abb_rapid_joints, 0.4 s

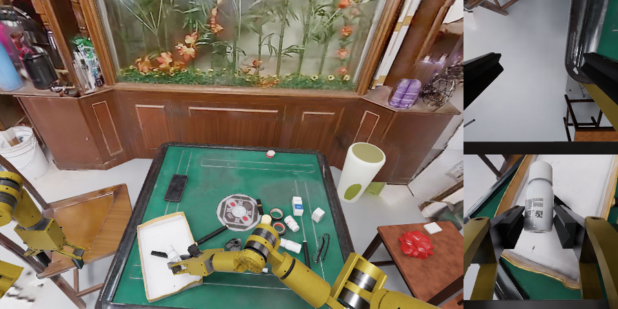R joints -49 96 46 -78 24 69 24, 404 165 90, 31 62 -72, 69 -67 -28, 36. L joints 35 49 -63 -115 -77 136 -70, 343 497 142, -1 3 -100, 2 -100 -3, 91. Camera -24 -21 975, 74 2 -67, 6 -100 3
T_ROB_R: MoveAbsJ [-48.8,96.3,45.7,-78.5,24.3,69.0,24.2], vmax, fine, tool0;
T_ROB_R: g_MoveTo 35.6;
T_ROB_L: MoveAbsJ [34.7,48.5,-62.8,-114.6,-77.3,136.0,-70.1], vmax, fine, tool0;
T_ROB_L: g_MoveTo 90.8;

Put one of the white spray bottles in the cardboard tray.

T_ROB_R: MoveAbsJ [-49.9,104.5,46.8,-57.7,22.4,52.2,17.6], vmax, fine, tool0;
T_ROB_R: g_MoveTo 0.0;
